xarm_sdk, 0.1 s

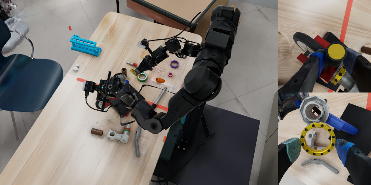R 293 1 208, 60 61 -52, 16 -73 -67, 45. L 404 128 158, 48 -29 -82, 17 -89 42, 22. Camera -20 739 1240, 21 -52 -83, -93 -38 0
right.set_servo_cartesian([293.4, 0.7, 208.2, -127.8, -32.5, -21.9])
right.set_gripper_position(416)
left.set_servo_cartesian([404.2, 127.9, 157.6, 153.0, -22.3, 22.0])
left.set_gripper_position(203)

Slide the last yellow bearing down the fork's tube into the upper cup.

right.set_servo_cartesian([293.2, 0.8, 208.0, -127.9, -32.5, -21.9])
right.set_gripper_position(0)
left.set_servo_cartesian([401.5, 122.5, 161.7, 153.0, -22.3, 21.9])
left.set_gripper_position(0)
